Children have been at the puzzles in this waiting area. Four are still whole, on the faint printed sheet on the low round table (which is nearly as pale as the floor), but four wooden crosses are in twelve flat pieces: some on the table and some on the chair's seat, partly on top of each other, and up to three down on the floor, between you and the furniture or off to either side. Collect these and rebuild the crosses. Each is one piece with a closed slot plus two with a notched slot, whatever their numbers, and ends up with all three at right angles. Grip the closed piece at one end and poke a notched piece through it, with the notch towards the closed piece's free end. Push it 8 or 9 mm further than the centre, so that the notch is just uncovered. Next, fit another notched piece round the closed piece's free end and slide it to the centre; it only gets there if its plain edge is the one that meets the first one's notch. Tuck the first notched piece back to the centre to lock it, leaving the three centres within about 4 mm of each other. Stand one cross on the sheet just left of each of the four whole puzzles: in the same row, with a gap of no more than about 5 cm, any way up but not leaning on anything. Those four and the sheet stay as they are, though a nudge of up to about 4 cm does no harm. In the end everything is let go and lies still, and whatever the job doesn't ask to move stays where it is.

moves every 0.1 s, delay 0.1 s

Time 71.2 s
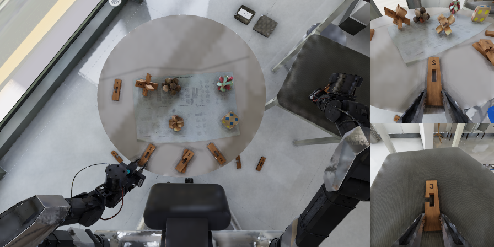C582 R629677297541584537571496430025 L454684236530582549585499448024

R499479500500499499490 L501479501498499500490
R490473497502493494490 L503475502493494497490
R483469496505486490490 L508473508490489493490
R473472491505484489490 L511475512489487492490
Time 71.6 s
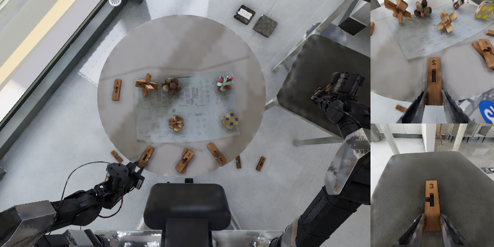C582 R626672295542581540577491437025 L454679235527588540589492456024

R471473490506484488490 L511478511489488492490
R468477489506484488490 L512481510488488492490
R469479488506484489490 L512482509487488493490
R469480488505484489490 L513483510487488493490
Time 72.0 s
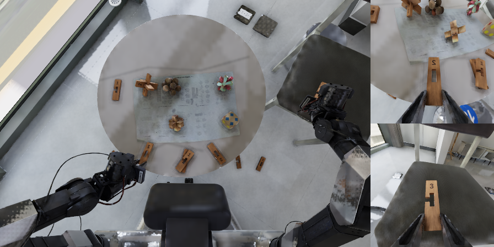C582 R615666292545571554587480454025 L457672237529591528594477476024

R469481487505484488490 L513485509486488494490
R468483488506484489490 L512487510486488494490
R468484487506484490490 L513487510486488494490
R469485487505484489490 L512488510486488494490
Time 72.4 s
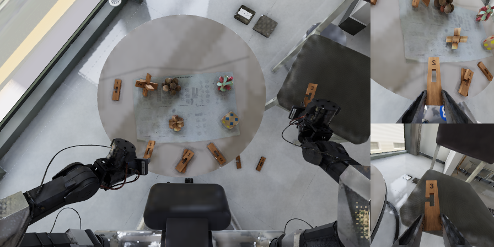C582 R603661287542561567591467473025 L462666239533593514594467499024

R469485487505484489490 L512488510486488494490
R469486488505484489490 L511489510486487494490
R469486488505484489490 L512490510486487494490
R469487487505484490490 L512490511486488495490
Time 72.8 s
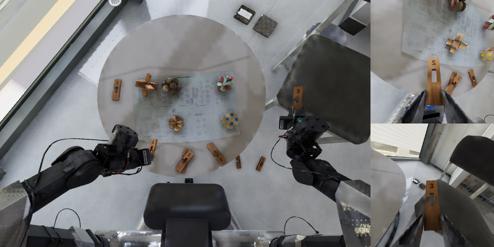C582 R591657283535550579587452492024 L467661242540592501589461523024

R469487487505484490490 L512490511485488495490
R469487487505484489490 L512490511485487494490
R469487487505484489490 L512491510485487494490
R469488487505485489490 L512491510486488495490
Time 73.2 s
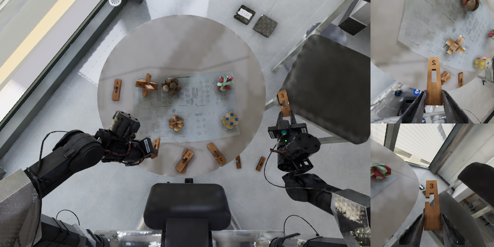C582 R579653278523541588578438508024 L472656244548587489580462547024

R469488487504485490490 L512491511486488495490
R469489487504484490490 L512491511486487494490
R470488488505484490490 L512491510485487494490
R470489488505484490490 L511491510485488494490
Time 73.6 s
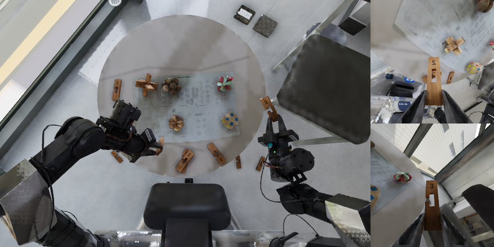C582 R567649273510534594564426520024 L476651247557580481567468567024

R468489487504484489490 L512491511486488494490
R468489487504484489490 L512491511486487495490
R469489487504484490490 L512490510486487495490
R470489488504484490490 L512490510486488494490
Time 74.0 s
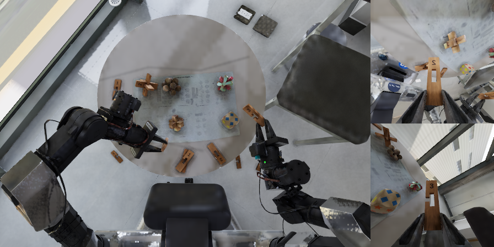C582 R555645269493529595544415529024 L481646250567570476551480584024

R469488488505484490490 L511490509486488494490
R469487488505484490490 L511491510486487494490
R469488487504484490490 L511490510486487494490
R469487487504484490490 L511488510486488494490
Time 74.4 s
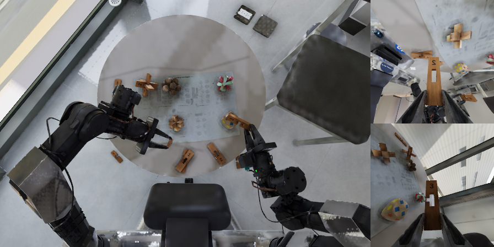C582 R542642264476528593522408533024 L486642253576559474534497594024

R469486488505484490490 L512488510486488494490
R469486489505485490490 L512488511487487493490
R470487490505485490490 L511489509488488493490
R481490494503491495490 L505493504493493496490
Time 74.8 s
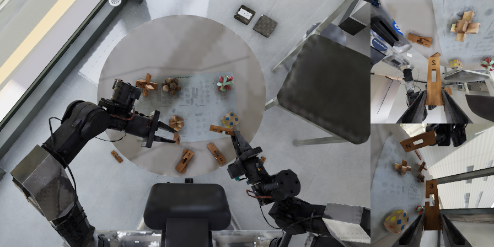C582 R530639259461528587499405531024 L491638257585548478517515597024

R484492496503493496490 L504491504494494497490
R483493496503491494490 L506489505492493496490
R482494496502491495490 L506490505493493496490
R488494498502494497490 L504492503496495497490
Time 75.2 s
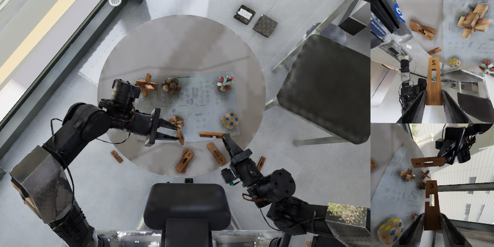C582 R524637257453530583489405528024 L493636259589542481508526596024

R490496500502497498490 L501494500
R491498501 L500495499
R490499501501499499490 L500496499
R491500500 L500496500
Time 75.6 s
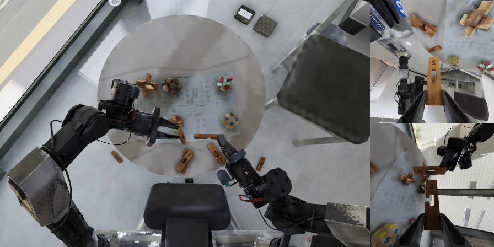C582 R520637256451530582486405526024 L493635259589541482507527596024

R492500501501499499490 L500496500
R492500501 L501497500
R492499501501499499490
R495499501
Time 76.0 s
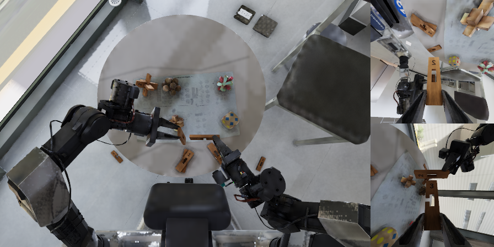C582 R517637256450530581484405525024 L493635259589541482507527596024

R498499502
R500498502
R501498502
R501498502
R501498502
R500498501
hold
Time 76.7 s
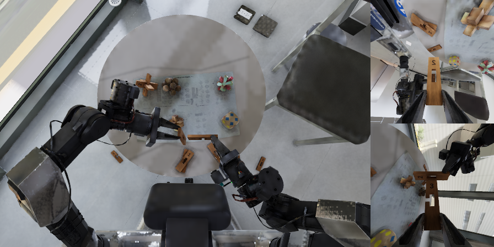C582 R516637257450529581484404525024 L493635259589541482507527596024

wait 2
R500502501499500502490
R499504502498500503490
R496504501
R494503500
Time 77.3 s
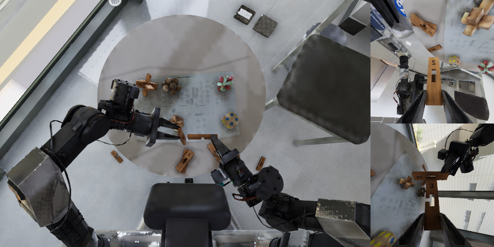C582 R516637257449529581486404526024 L493635259589541482507527596024

R494502499
R496501499
R497501499
R497501499
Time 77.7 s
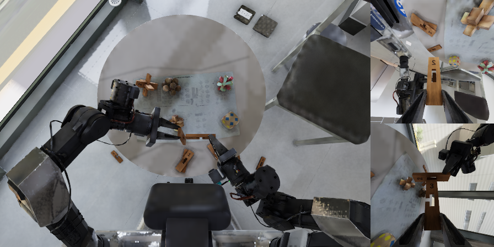C582 R515638257449530581486404526024 L493635259589541482507527596024

R498501499
hold
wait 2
R497500500
R495501500
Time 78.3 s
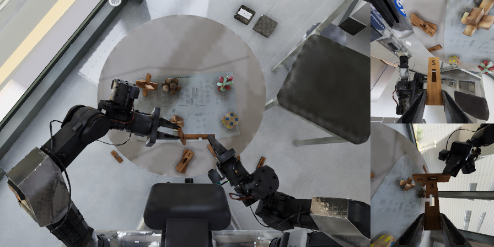C582 R514638257449530581486405526024 L493635259589541482507527596024

R496501499
R497501499
hold
R498500500
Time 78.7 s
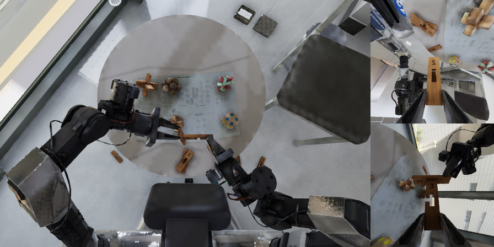C582 R513638257449530581486405526024 L493635259589541482507527596024

hold
hold
R498500500
R497500500
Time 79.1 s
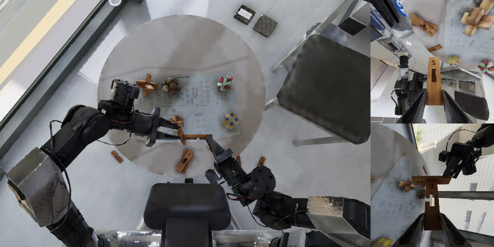C582 R513638257449530581486405526024 L493635259589541482507527596024

R497501500
hold
hold
hold
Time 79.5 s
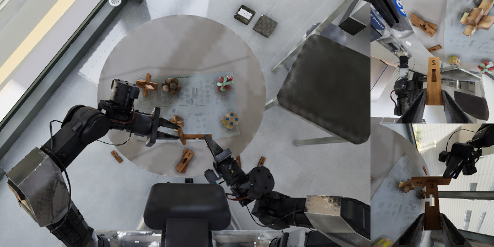C582 R512638257449530581486405526024 L493635259589541482507527596024

hold
R495501500
R491501500
R488502500
R487502500
R487502500
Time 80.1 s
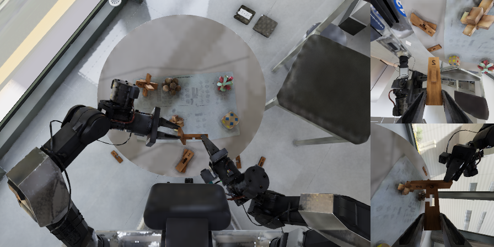C582 R508639257449530581486405526024 L494635259590541482507526596024

R487502500
R487502500
R487502500500500499490
R489502500
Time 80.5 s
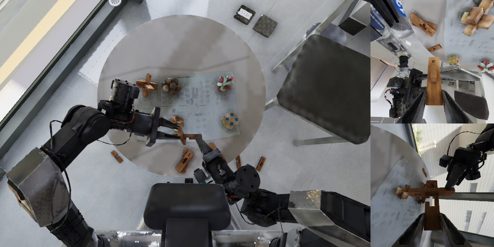C582 R503640257449530581486405527024 L494635259590541482507526596024

R490502500
R492501500
R492501500
R492501500
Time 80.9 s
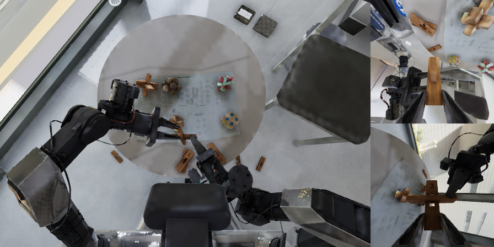C582 R500640257449530581486405527024 L493635259590541482507526596024

R492502500
R495501500
R498501500
hold
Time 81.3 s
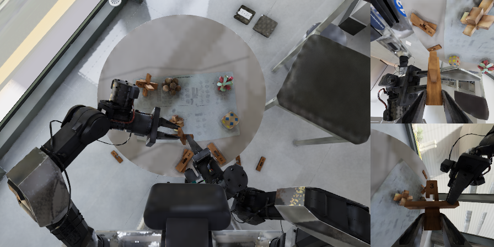C582 R498640257449530581486405527024 L493635259590541482507526596024

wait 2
R503500501
R506500501
R505499501
R504499501
R503499501
R503499501
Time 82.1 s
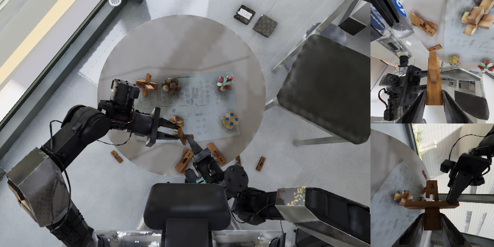C582 R498640257449530580486405526024 L494635259590541482507526596024

R503500501
R503500501
R502500501
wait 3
R501500500499500500522
R500500500499500500522
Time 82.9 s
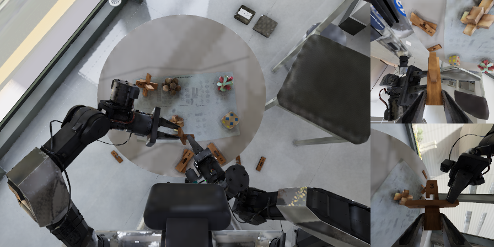C582 R499640257449530580486405526027 L494635259590541482507526596024

R500499501500500500518
hold
hold
hold
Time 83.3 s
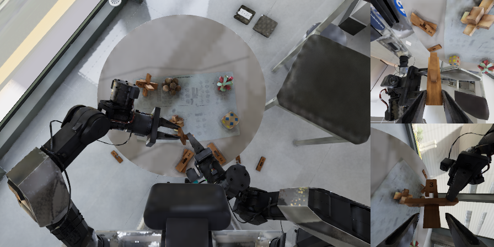C582 R499640257449530581486405527045 L494635259590541482507526596024

hold
R506497491
R512494482
R524499482497504502500
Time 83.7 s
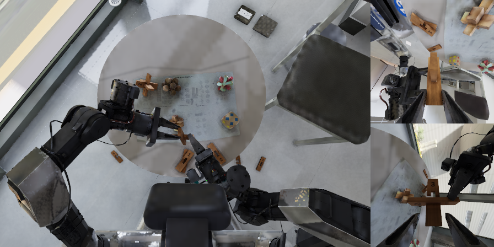C582 R501641255450532580484405527045 L494635259590541482507526596024

R532504487494508503500
R532508491494508503500
R532510495494508503500 L500501499504502498490
R534514499493509503500 L500502498509504496490
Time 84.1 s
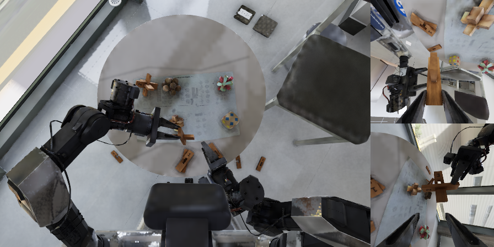C582 R512644250456536582492407537045 L494634259590540482508524597024

R537516501493509502500 L500502497510504496490
R527510501496507501500 L500501498506502497490
R526511502496507501500 L500499498507503497490
R529516502494508502500 L500500498510504496490
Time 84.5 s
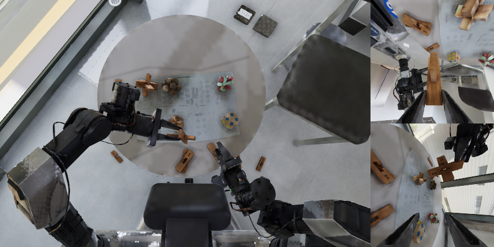C582 R523649250464541584500410544045 L494635258591538482515512598024

R535519503493509502500 L500500497510504495490
R525512502495507501500 L499500498506502497490
R526511503495507501500 L499500498507502497490
R530515503494508502500 L500500498510504495490
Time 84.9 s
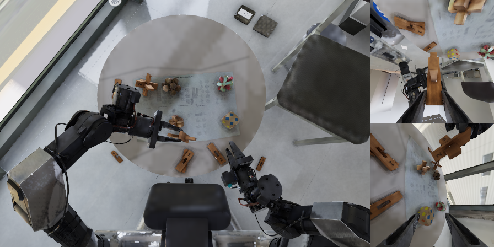C582 R533655251471548583507415552045 L495636257592535482519499598024

R537519503493510502500 L500501497510504495490
R526513502495507501500 L499501499507502497490
R526512503495507500500 L499501498507503497490
R529515503494509502500 L500500498509504496490
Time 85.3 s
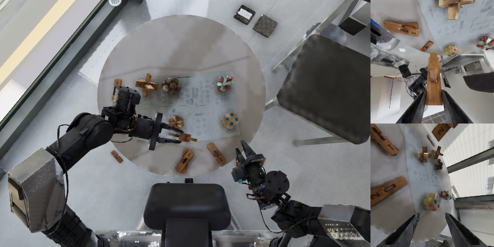C582 R544661252478554581515420558045 L495636256593532481524486596024

R536519503493511502500 L500501498510504496490
R526514502495507500500 L500501499507502497490
R526515501495507500500 L500501499507502497490
R528518500494509502500 L500500498509504496490
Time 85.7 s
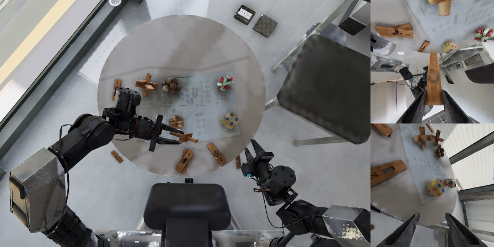C582 R554667252484560579524425562045 L495637256594530481527474593024

R534524500493511501500 L500501497510504495490
R524517500495507500500 L500502499506502497490
R523521498494507500500 L499502498506503497490
R525525497493508502500 L500501498510504496490
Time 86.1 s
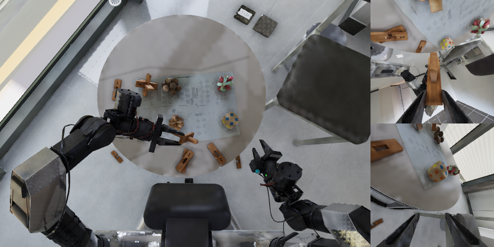C582 R564674252491565576532430564045 L495637255594526479530461587025

R530531496491510501500 L500502498510504496490
R522523496493507500500 L500502498506503497490
R519524495493507500500 L500502499506503497490
R521528494493509502500 L501504498508503496490
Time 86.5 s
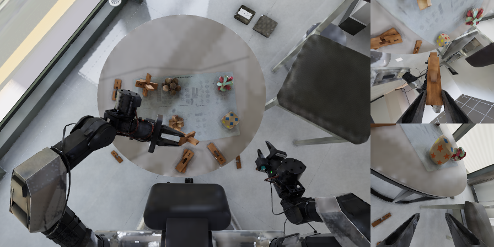C582 R572682251497571571541437566045 L495637254594524478532449580025

R524535492491510502500 L501504497509504496490
R518527492492506501500 L500503498506503497490
R515528491492506501500 L500503499506503497490
R517531491492509502500 L500503498509503496490
